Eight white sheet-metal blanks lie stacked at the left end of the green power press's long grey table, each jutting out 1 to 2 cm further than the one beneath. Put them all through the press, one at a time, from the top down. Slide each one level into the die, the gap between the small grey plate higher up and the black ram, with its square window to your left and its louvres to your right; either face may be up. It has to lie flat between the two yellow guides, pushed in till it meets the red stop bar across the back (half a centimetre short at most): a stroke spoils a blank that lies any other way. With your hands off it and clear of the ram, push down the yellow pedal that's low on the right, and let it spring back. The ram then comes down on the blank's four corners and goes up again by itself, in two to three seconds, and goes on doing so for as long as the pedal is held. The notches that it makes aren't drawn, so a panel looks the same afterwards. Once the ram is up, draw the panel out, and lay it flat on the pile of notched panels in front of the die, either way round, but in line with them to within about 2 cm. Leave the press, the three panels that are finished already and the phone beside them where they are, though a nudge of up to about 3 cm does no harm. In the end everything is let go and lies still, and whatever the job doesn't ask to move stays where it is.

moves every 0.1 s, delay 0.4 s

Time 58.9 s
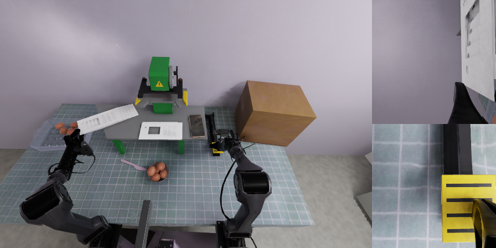C551 R556705373502586550600496502000 L362668374491502600504600499033

hold
hold
hold
L500500500500500500467
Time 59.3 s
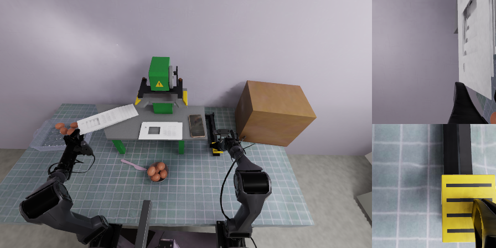C551 R556705373502586550600496502000 L361669375490503599505600498033

L500500500500500500467
L500500500500500500482
hold
L500496499
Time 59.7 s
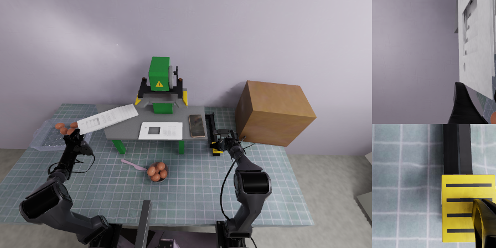C551 R556705373502586550600496502000 L361669375490503599505600498026

L500493498
L508485494501503499499
L516476490501505500499
L535466484502511500499
L550461479502516500499
